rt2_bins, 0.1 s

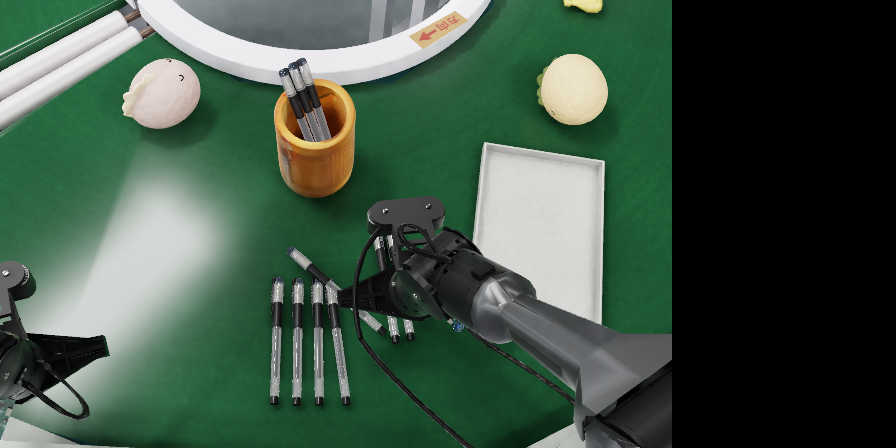R 334 -102 21, 27 5 -96, -14 99 2, 9. L 227 286 76, 23 12 -97, -30 95 5, 9. Camera 7 -9 850, 45 -1 -89, 0 -100 2

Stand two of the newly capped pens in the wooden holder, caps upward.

0 128 128 128 128 128 128 243 128 128 128 128 128 128 227
